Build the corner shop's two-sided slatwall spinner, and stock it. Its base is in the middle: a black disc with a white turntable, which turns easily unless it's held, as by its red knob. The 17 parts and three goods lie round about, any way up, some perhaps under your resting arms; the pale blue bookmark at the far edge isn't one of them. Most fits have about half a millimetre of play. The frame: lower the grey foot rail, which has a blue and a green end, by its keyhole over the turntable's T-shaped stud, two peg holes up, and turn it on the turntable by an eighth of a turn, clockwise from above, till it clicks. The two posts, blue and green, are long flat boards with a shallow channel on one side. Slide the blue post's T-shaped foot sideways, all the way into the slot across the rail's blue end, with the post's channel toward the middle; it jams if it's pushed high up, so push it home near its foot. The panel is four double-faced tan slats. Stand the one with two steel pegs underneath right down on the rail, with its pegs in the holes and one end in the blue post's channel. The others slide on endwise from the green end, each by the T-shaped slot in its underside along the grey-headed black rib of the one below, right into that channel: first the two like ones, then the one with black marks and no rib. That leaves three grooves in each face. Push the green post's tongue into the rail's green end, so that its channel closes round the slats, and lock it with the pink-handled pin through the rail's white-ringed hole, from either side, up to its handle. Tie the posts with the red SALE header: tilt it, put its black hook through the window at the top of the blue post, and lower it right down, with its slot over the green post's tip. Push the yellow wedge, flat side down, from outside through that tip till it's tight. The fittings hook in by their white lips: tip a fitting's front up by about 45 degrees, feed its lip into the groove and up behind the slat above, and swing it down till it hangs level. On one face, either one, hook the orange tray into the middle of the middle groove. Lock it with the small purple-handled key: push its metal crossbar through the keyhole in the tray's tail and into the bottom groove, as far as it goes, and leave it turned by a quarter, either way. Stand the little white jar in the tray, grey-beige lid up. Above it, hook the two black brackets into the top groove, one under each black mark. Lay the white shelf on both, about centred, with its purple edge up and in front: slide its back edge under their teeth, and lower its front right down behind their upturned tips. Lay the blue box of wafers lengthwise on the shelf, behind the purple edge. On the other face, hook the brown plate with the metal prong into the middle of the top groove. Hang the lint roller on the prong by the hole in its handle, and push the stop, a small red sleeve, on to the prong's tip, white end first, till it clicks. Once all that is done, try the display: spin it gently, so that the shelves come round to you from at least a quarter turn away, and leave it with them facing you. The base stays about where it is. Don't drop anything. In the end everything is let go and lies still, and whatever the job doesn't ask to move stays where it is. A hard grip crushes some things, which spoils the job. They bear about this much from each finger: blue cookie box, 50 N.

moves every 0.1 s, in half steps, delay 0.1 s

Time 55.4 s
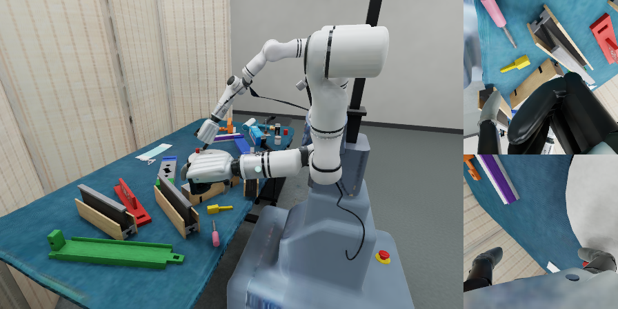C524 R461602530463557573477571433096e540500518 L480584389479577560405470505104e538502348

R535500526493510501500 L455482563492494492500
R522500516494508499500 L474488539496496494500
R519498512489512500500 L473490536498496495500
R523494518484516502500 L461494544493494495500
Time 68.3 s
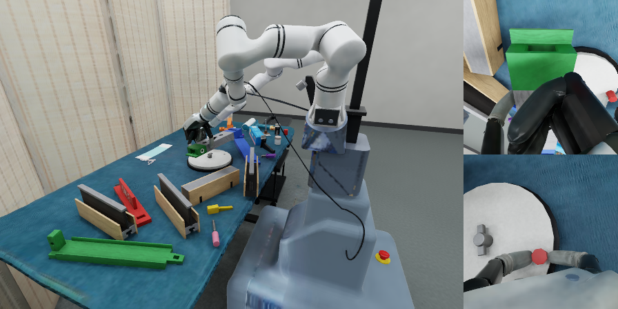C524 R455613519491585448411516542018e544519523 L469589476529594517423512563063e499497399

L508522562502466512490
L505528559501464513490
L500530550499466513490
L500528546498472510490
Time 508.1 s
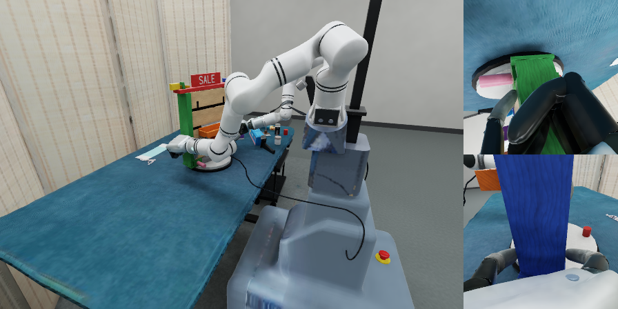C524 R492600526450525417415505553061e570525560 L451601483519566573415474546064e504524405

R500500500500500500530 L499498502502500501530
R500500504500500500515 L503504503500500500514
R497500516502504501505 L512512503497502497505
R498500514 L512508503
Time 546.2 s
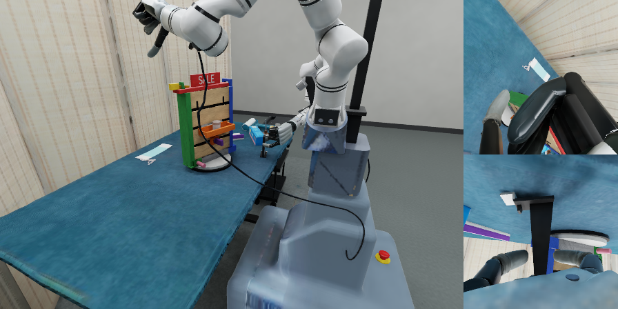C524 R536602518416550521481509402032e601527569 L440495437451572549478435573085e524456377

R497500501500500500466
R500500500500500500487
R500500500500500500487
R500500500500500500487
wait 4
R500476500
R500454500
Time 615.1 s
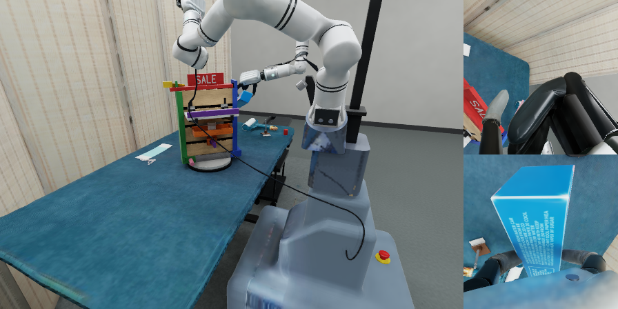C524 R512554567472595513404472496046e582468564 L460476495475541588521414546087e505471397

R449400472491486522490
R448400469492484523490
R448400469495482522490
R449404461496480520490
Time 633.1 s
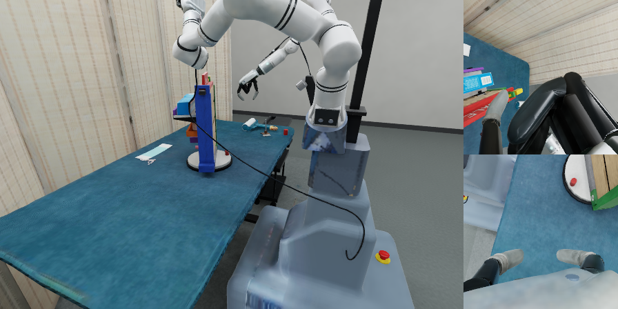C524 R519558559505594467402511514042e594453556 L460476495475541588521414546088e505471397

R520522559505520478494
R518520549502516481500
R517522547501516483495
R522528555502522479494
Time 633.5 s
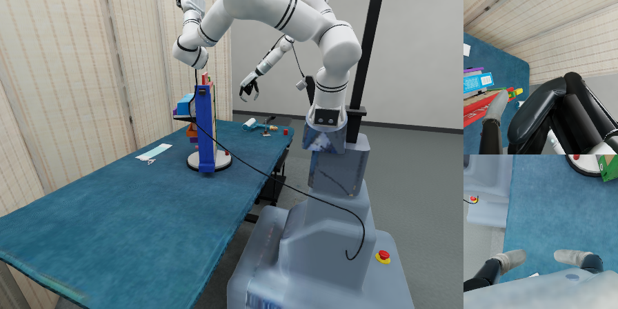C524 R522562569514594468406523527034e590452554 L460476495475541588521414546088e505471397

R519522543503516482500
R520522545503516482500
R525530554505522478500
R519522541504518485500
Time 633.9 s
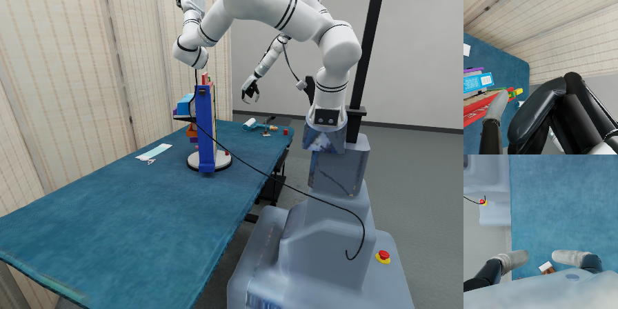C524 R526567579522592467415534540030e581453552 L460476495475541588521414546088e505471397

R518524538505518483500
R524532552505524478500
R517522536503516484500
R520524535503518484500
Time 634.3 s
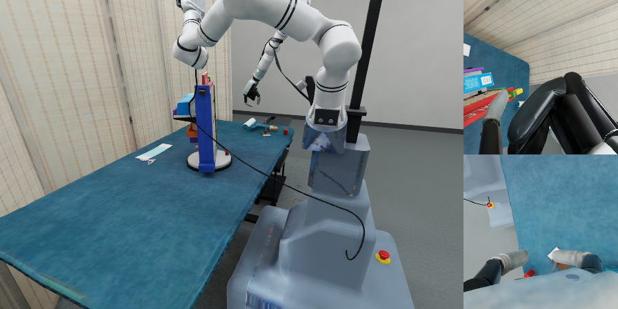C524 R530572588528590466427543553030e570457548 L460476495475541588521414546088e505471397

R522534544504526480500
R530542548507528475500
R530542546506530476500
R530542541506530476500
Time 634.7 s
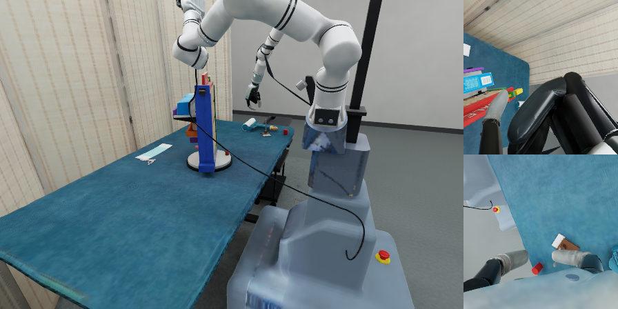C524 R534579597534586462445551566030e559466546 L460476495475541588521414546088e505471397

R533542540506530476500
R521526522504518486500
R521524518503516488500
R517528521503520488500
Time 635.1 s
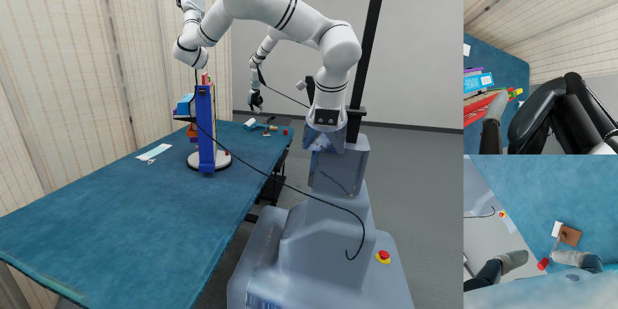C524 R539586603537583459464554576030e552479545 L460476495475541588521414546088e505471397

R521530518501520487500
R515516511501512492500
R514514508501510494500
R512516507501510494500
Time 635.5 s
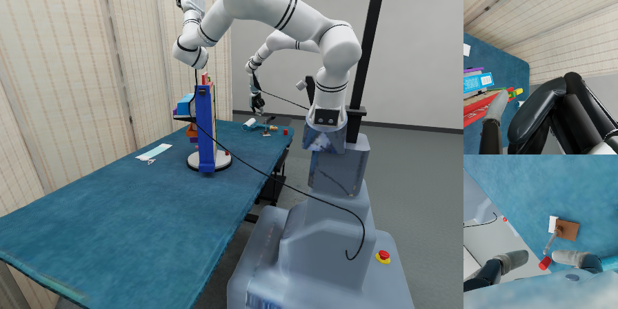C524 R541590606537581456477555580029e550489547 L460476495475541588521414546088e505471397

R514516508501510494500
R510514507502510494500
R510512507502510494500
R511514505501508494500
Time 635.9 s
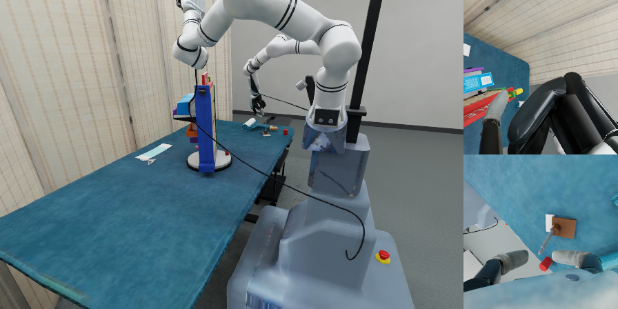C524 R543593607537581454484554582029e551496549 L460476495475541588521414546088e505471397

R512512507500508496500
R509510504501506498500
R506504501
hold
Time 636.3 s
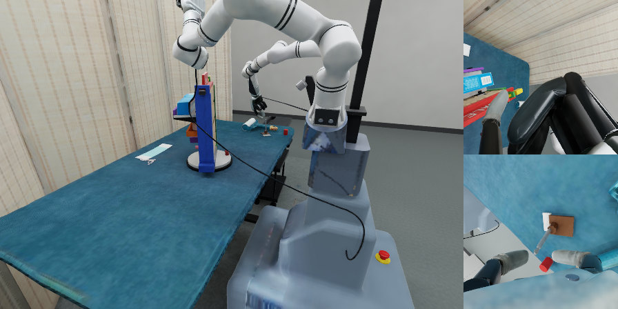C524 R544595608536580452489554583029e552502550 L460476495475541588521414546088e505471397

hold
R500498504
R500498504
hold
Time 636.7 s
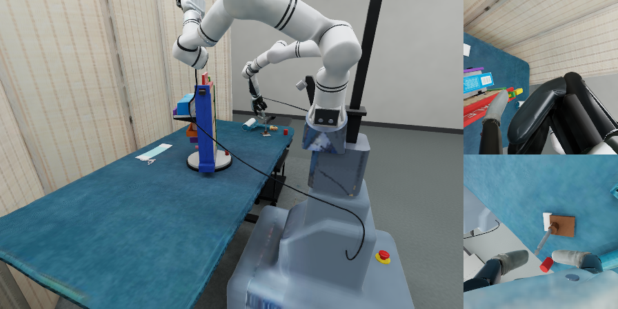C524 R544595608537580452489554583029e552502550 L460476495475541588521414546088e505471397

hold
hold
R508514492
R513526484
R510526482
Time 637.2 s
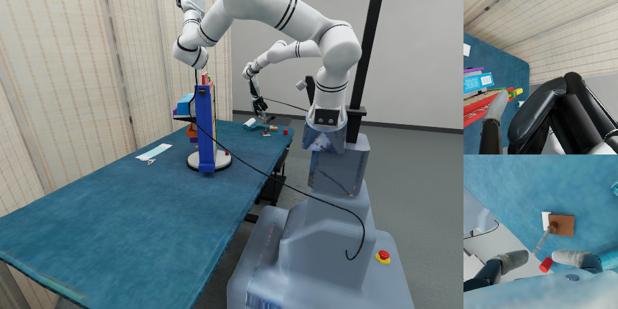C524 R545597607536580452490554583029e552501550 L460476495475541588521414546088e505471397

R506520487
R505518489
R505516489
R502514490
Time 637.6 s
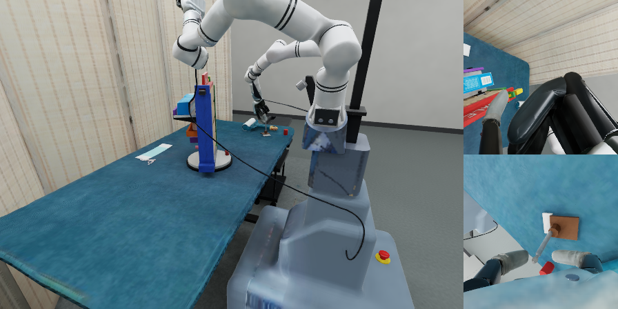C524 R547601605536580452490554583029e550501548 L460476495475541588521414546088e505471397

R501508494
R501508494
R501512492
R502514490
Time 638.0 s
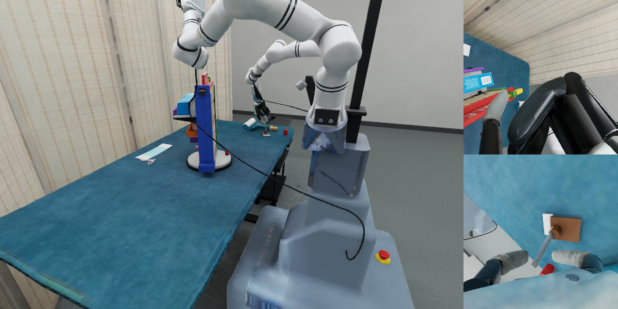C524 R548603604536580452490554583029e550501547 L460476495475541588521414546088e505471397

R501508494498498499474
R498502499500498500474
hold
hold
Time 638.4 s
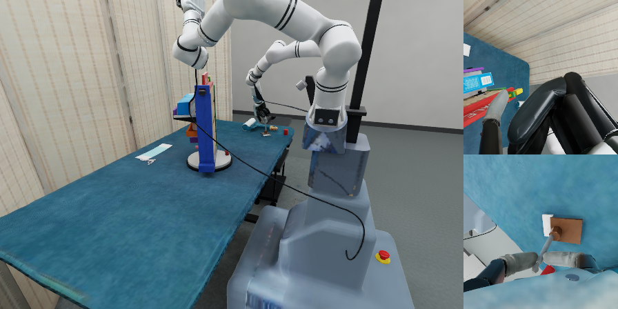C524 R549604603537580453489554583006e550501547 L460476495475541588521414546088e505471397

hold
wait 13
R499480497
R499456497
R497442503
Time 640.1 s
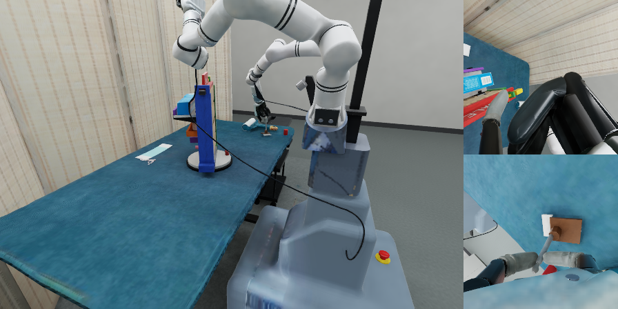C524 R549601602537580452490555583006e549499547 L460476495475541588521414546088e505471397

R496440505
R499464502
R501486503
R504498502
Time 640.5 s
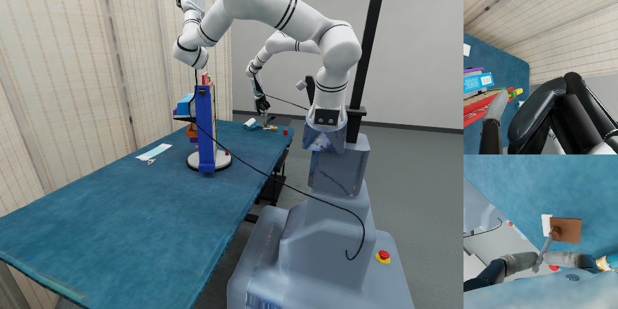C524 R548593602536580452489554583006e549491546 L460476495475541588521414546088e505471397

R498496504
R498496504
R501496503
hold
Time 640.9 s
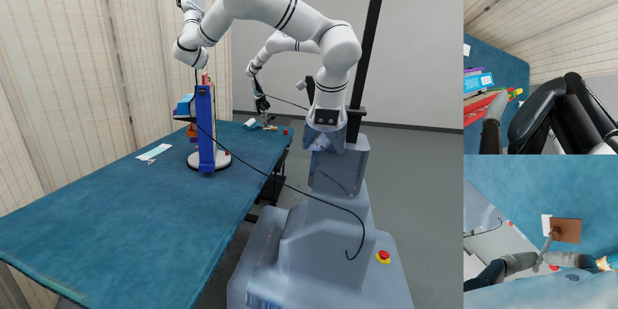C524 R548593603537580452489554583006e549491545 L460476495475541588521414546088e505471397

hold
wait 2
R504478476503516497499
R509456449508532497499
R508440436508534497499
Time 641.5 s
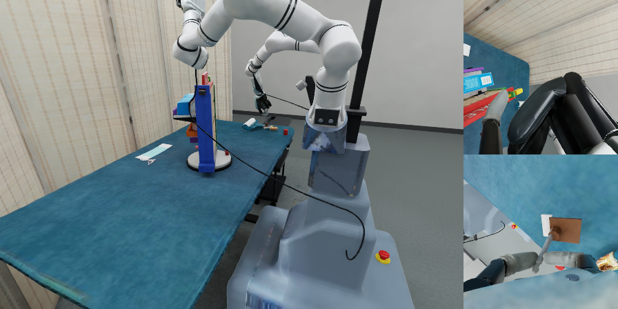C524 R549590599533581451497553585006e548489543 L460476495475541588521414546088e505471397

R511432433508534497499
R509426430509536499499
R508424425508536501499
R504422425507534503499
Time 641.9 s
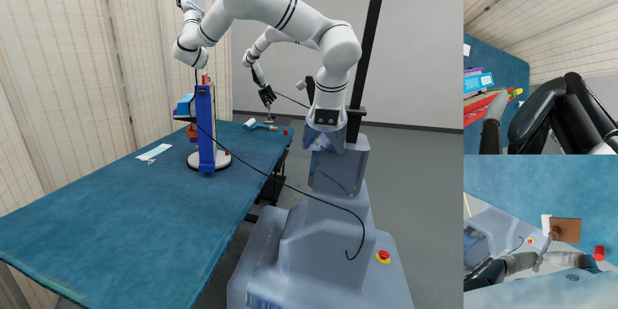C524 R551576585520584450520547586006e546478533 L460476495475541588521414546088e505471397

R504420425507534503499
R500420424507534505499
R498422423506534507499
R495422421503534508499
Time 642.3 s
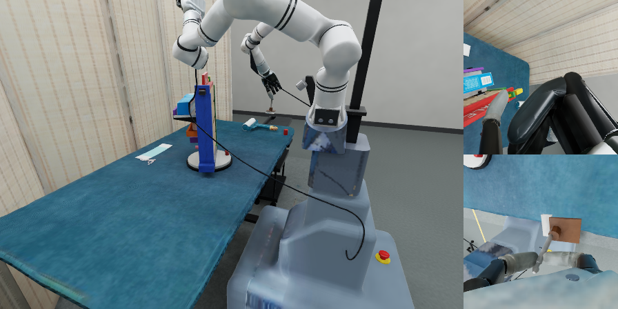C524 R551559570505587451540543581006e549466522 L460476495475541588521414546088e505471397

R493422421503534508499
R487426420504534511499
R483428419503534512499
R478432419501534513499
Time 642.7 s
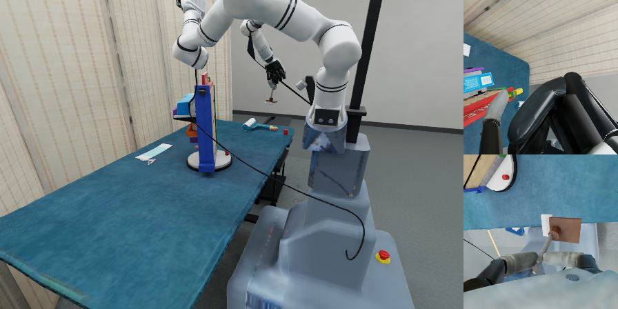C524 R549543554486589456556544570006e555456514 L460476495475541588521414546088e505471397

R474436419500532515499
R470450428498528514499
R470462437496524514499
R476472450497520512499
